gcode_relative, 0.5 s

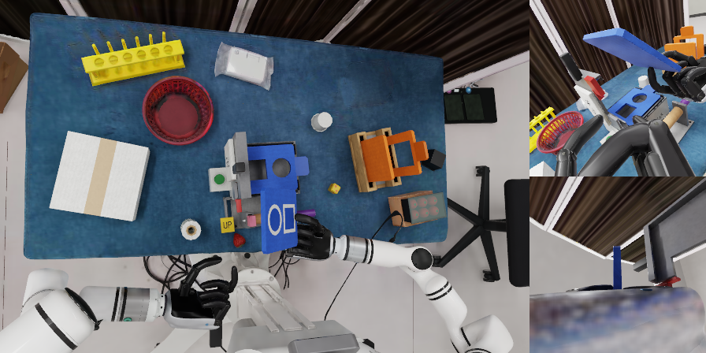R 312 9 231, 71 49 51, -5 76 -65, 8, tips -8 101 110, -28 110 142, -26 72 85, -38 80 64, -56 81 57. L 220 154 251, 84 -49 -23, -54 -77 -33, 32, tips 24 95 113, 48 126 137, 41 79 83, 54 82 67, 68 86 54. Camera 348 258 949, 6 -25 -97, 0 -97 25

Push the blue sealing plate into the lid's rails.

T1 G91 G1 X8.0 Y-0.9 Z1.1 A1.1 B0.2 C-1.2 S0.0
T2 G91 G1 X-2.8 Y-27.2 Z10.8 A-11.9 B11.2 C6.9 S37.9
